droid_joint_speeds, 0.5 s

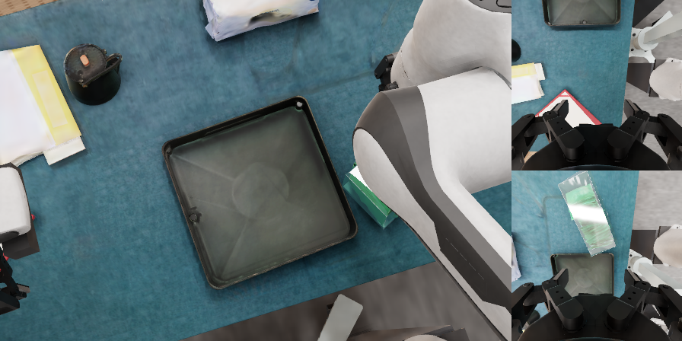R joints 1 -40 0 -152 0 112 44, 332 -245 302, -2 1 -100, -100 -2 2, 85. L joints 1 -41 1 -154 -1 112 45, 321 257 295, -3 -3 -100, -100 -4 3, 85. Camera 142 1 1005, 27 -8 -96, -29 -96 0

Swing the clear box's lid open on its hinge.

[-0.06, -0.20, -0.35, -0.40, -0.14, 0.52, -0.57, 0.00, 0.00, 0.00, 0.00, 0.00, 0.00, 0.00, 0.00, 0.00]
